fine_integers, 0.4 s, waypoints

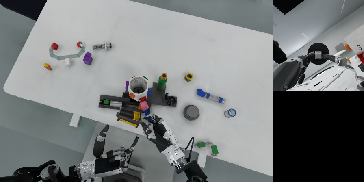R 308 -5 171, 9 87 48, 81 22 -54, 12, tips -1 109 195, -2 156 203, -11 117 143, -31 122 144, -48 129 144. L 249 41 166, 98 -6 19, 1 -95 -32, 90, tips 25 76 196, 26 188 207, 31 119 145, 50 121 142, 66 128 140. Camera 241 -21 760, 25 12 -96, 36 -93 -2
30810,-502,17091,-10229,-4308,-9041,1232,-60,10922,19539,-170,15591,20277,-1098,11706,14323,-3052,12178,14419,-4799,12942,14445,24862,4082,16559,-18454,3610,-22500,8951,2487,7617,19611,2613,18846,20715,3118,11904,14549,4954,12117,14220,6617,12816,13968

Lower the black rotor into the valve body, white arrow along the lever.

32740,616,20858,-10974,-8521,-8294,0,-60,10910,19541,-170,15598,20280,-1098,11706,14322,-3051,12179,14417,-4799,12942,14445,24577,4065,16542,-18458,3589,-22513,9500,2491,7663,19622,2620,18798,20725,3117,11904,14548,4947,12119,14202,6617,12816,13968
